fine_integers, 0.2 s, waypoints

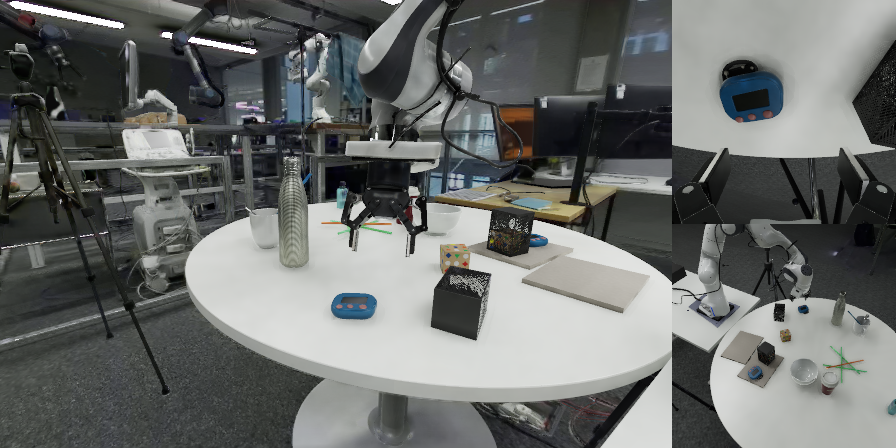R 471 288 105, -25 29 -92, -74 -67 -1, 87. Camera 71 625 300, 82 -51 -26, -53 -85 1
47099,28834,10466,-26801,11800,5266,8689

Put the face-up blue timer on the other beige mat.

48883,30554,8561,-27338,11776,4631,8721
